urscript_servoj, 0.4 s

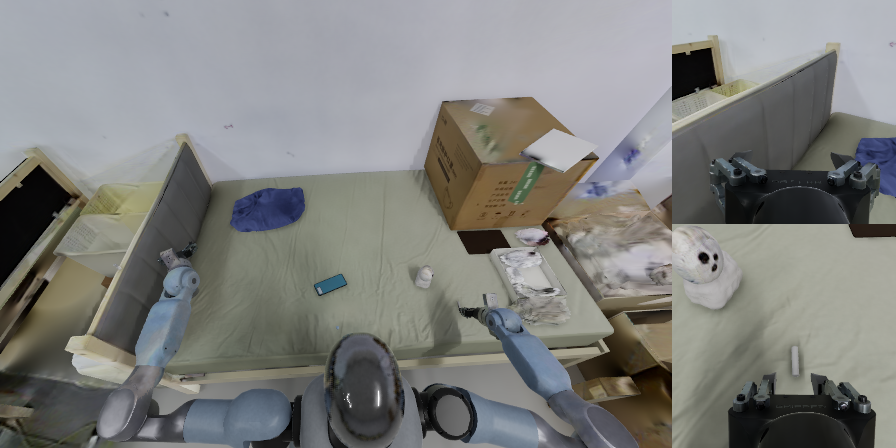R joints -133 16 83 105 86 -39 6, 393 -541 61, 50 -2 -87, -5 -100 0, 42. L joints -2 -5 25 -90 -102 24 -40, 615 669 357, 78 48 -40, 52 -86 -2, 95. Camera -61 39 1261, 64 -2 -77, -6 -100 -2
servoj([-2.3292, 0.2736, 1.4483, 1.8294, 1.5000, -0.6799, 0.1124]) # right
rq_move(150) # right
servoj([-0.0311, -0.0959, 0.4365, -1.5701, -1.7764, 0.4202, -0.6970]) # left
rq_move(20) # left

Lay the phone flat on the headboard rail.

servoj([-2.4392, 0.2109, 1.4945, 1.7908, 1.5428, -0.6121, 0.1202]) # right
rq_move(149) # right
servoj([0.0950, -0.2168, 0.3607, -1.5512, -1.5758, 0.4408, -0.4418]) # left
rq_move(19) # left
